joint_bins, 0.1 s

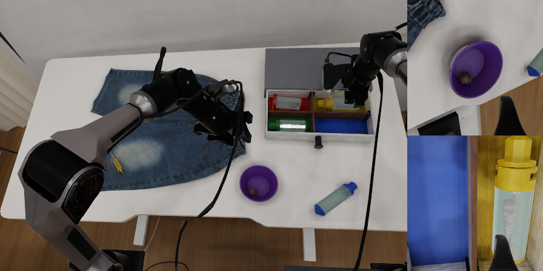R joints 4 132 -100 -1 56 -82, 478 -272 89, 11 -1 -99, 99 -5 11, 41. L joints -29 107 -76 -34 58 -8, 295 27 197, -13 -49 -86, -4 -86 50, 41. Camera 1 1 856, 41 15 -90, 5 -99 -14

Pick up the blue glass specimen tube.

128 128 128 128 128 128 104 128 128 128 128 128 128 107
